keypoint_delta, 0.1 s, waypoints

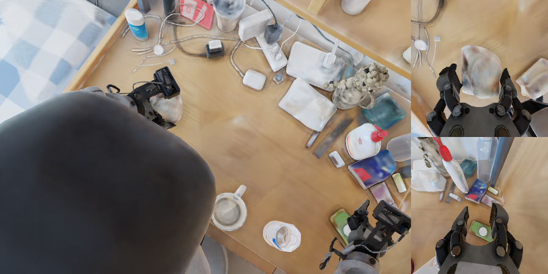R 389 924 -7, 46 52 72, 84 0 -55, 49. L -109 999 247, 47 84 27, 49 1 -87, 91. Camera 1056, 0 99 17, 100 0 0

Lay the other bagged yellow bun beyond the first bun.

R501500500495500503503500499 L518499502494499488518498490
